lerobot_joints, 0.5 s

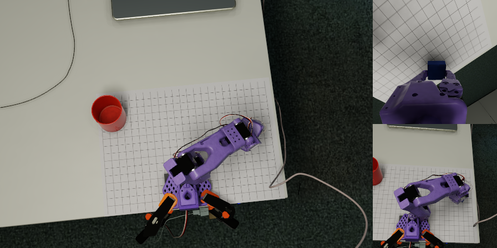R joints 63 -24 47 50 31, 86 -163 44, 9 -27 -96, 81 -53 23, 32. Camera -105 12 1219, 19 -2 -98, -10 -99 0
{"j1.pos": 62.6, "j2.pos": -24.0, "j3.pos": 47.3, "j4.pos": 50.2, "j5.pos": 30.6, "grip.pos": 27}

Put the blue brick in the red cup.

{"j1.pos": 44.1, "j2.pos": -32.2, "j3.pos": 71.0, "j4.pos": 7.2, "j5.pos": -22.5, "grip.pos": 0}
